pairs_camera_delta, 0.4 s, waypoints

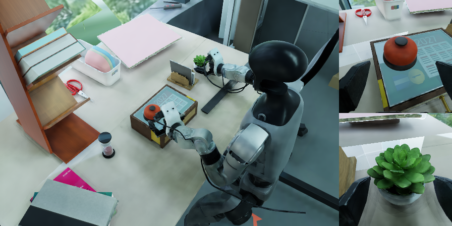R 147 -217 1477, -66 -29 70, 72 -51 47, 80. L -31 11 1155, -49 -38 78, 85 -40 34, 84. Camera 1012, 0 -65 -76

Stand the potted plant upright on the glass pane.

R: position x=-6 y=+2 z=+9 rotation rx=+0.4 ry=+0.4 rz=-1.1 grip=+1 | L: position x=+0 y=+0 z=-1 rotation rx=-0.1 ry=-0.1 rz=+0.2 grip=+1
